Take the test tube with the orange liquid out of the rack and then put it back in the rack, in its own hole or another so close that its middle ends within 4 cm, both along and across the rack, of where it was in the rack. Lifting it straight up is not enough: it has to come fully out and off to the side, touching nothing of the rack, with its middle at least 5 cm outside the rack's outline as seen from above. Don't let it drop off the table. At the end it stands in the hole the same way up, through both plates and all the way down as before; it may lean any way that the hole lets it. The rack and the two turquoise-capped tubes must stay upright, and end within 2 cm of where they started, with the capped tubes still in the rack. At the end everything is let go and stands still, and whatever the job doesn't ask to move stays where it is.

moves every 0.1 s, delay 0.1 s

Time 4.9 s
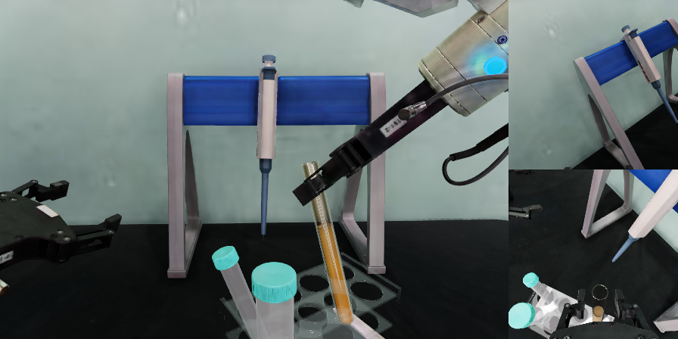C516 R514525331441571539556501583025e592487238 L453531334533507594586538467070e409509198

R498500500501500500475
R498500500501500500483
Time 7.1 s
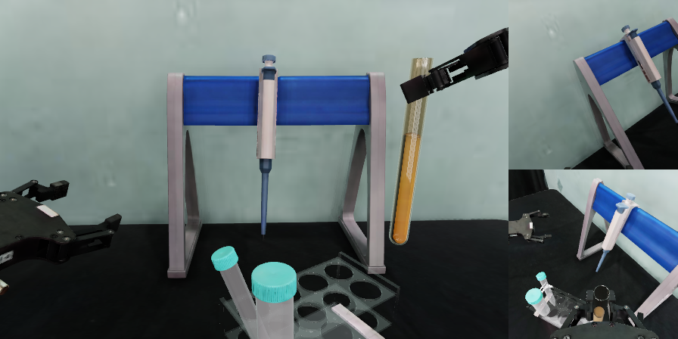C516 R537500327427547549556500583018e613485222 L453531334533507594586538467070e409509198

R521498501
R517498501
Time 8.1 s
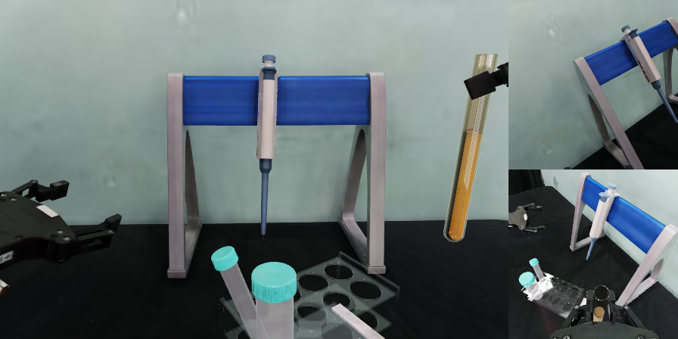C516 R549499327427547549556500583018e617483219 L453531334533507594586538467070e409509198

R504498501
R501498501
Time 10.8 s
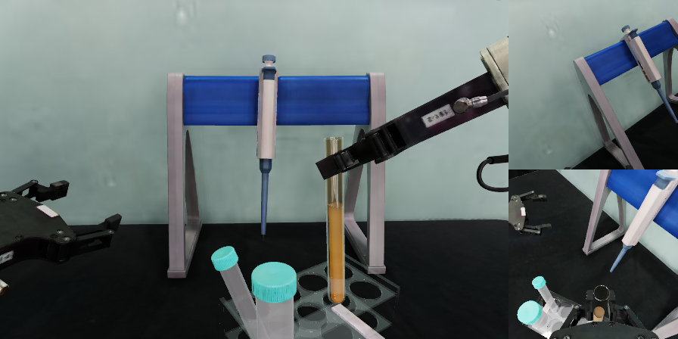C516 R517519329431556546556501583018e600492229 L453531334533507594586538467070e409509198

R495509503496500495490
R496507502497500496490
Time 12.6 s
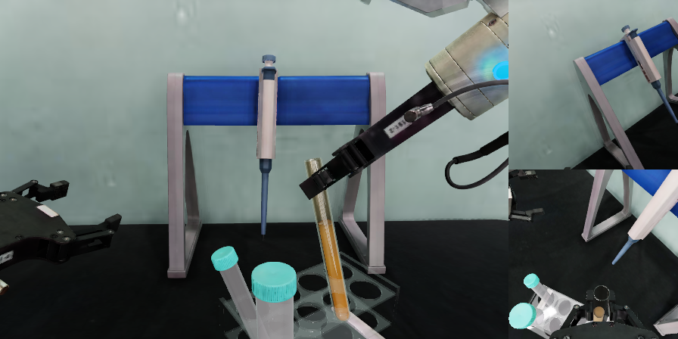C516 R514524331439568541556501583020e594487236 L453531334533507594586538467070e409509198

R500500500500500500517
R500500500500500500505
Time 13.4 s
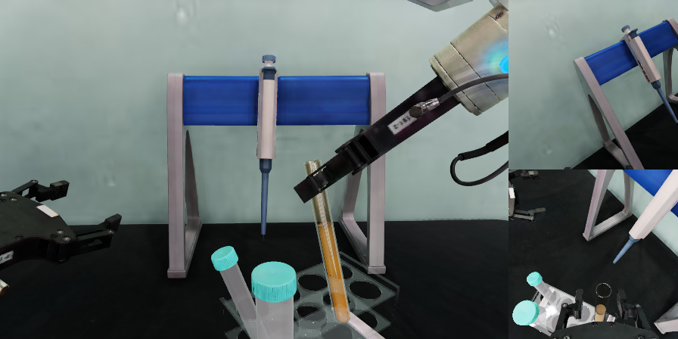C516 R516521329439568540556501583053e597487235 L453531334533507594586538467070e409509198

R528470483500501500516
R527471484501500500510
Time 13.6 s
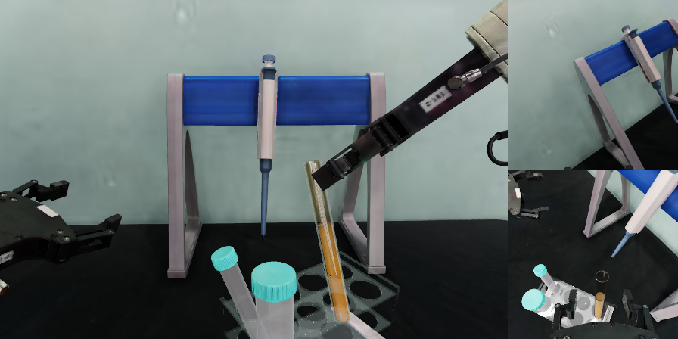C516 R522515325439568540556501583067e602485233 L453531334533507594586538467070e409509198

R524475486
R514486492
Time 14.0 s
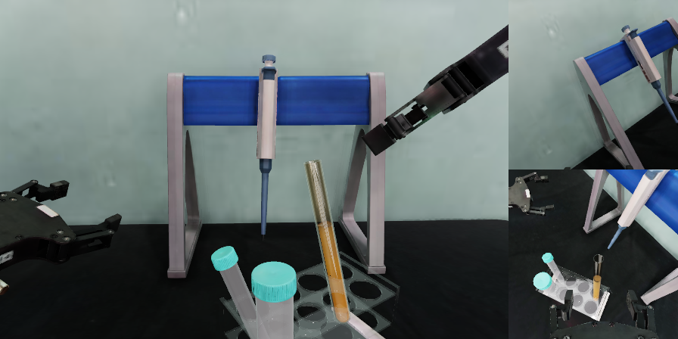C516 R528509322439568541556501583069e607483230 L453531334533507594586538467070e409509198

hold
hold
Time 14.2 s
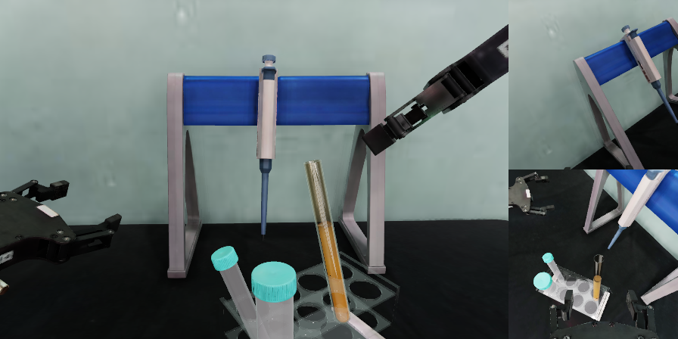C516 R528509322439568541556501583069e607483230 L453531334533507594586538467070e409509198

hold
hold
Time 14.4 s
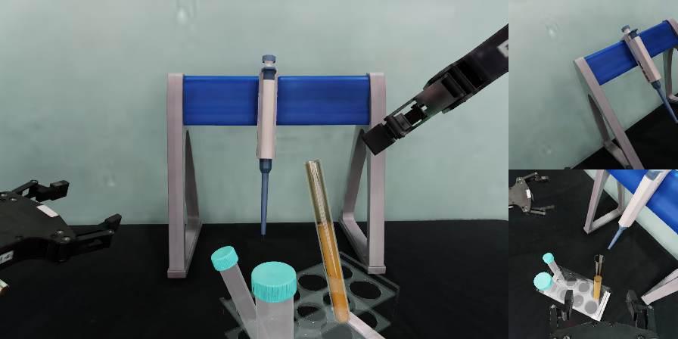C516 R528509322439568541556501583069e607483230 L453531334533507594586538467070e409509198

hold
hold
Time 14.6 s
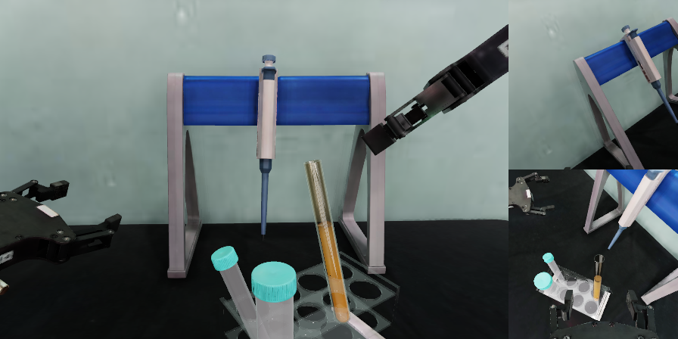C516 R528509322439568541556501583069e607483230 L453531334533507594586538467070e409509198

hold
hold
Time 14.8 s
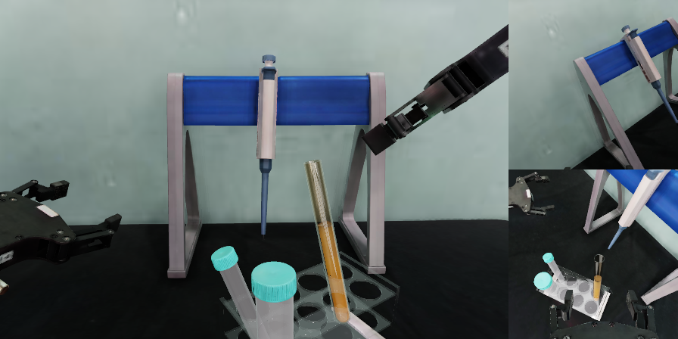C516 R528509322439568541556501583069e607483230 L453531334533507594586538467070e409509198

hold
hold
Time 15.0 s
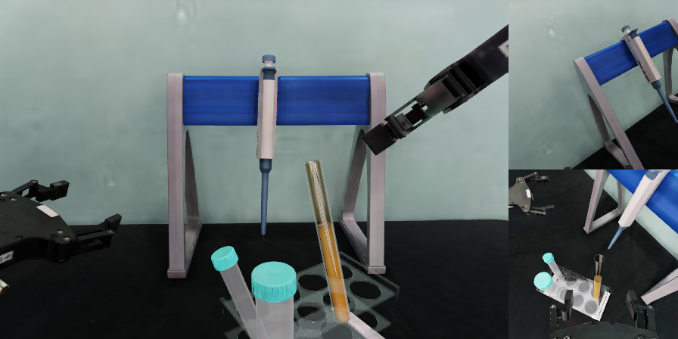C516 R528509322439568541556501583069e607483230 L453531334533507594586538467070e409509198

hold
hold
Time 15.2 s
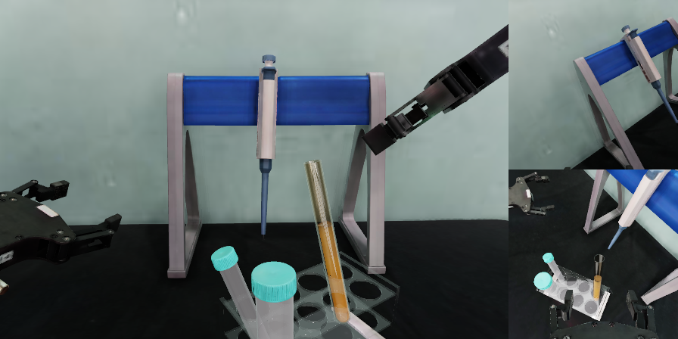C516 R528509322439568541556501583069e607483230 L453531334533507594586538467070e409509198

done
